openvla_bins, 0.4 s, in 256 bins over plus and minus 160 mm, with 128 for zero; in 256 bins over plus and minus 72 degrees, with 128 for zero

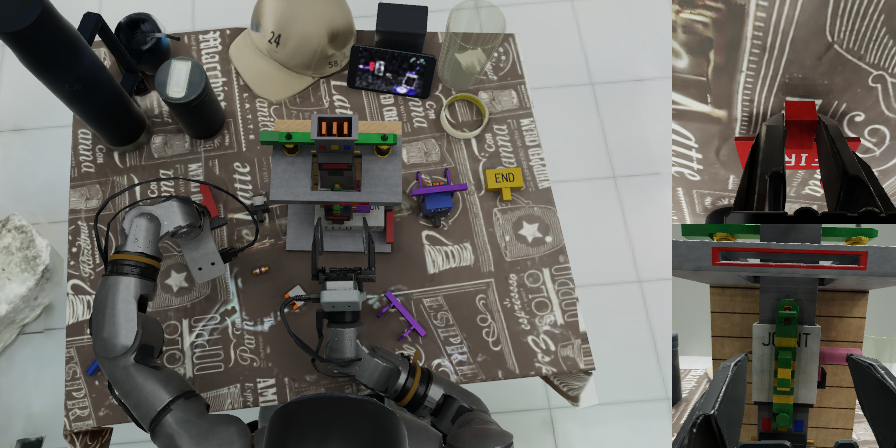R 8 3 723, -2 -100 -1, 100 -2 -6, 58. L -229 11 876, -7 11 99, -91 39 -11, 16. Camera 873, -2 -27 -96

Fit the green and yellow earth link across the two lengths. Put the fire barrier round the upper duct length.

161 135 89 149 154 114 188 177 150 100 120 139 146 0
